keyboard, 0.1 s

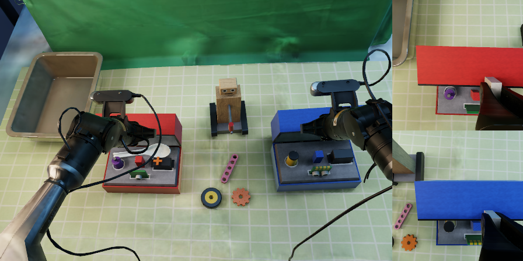R 236 671 374, 0 89 46, 100 -1 2, 12. L -210 673 377, 2 89 46, 100 1 -5, 12. Camera 851, -7 87 49, 100 8 0

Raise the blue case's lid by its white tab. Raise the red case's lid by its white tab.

R> r1 w14 x3 L> r1 w14 x3
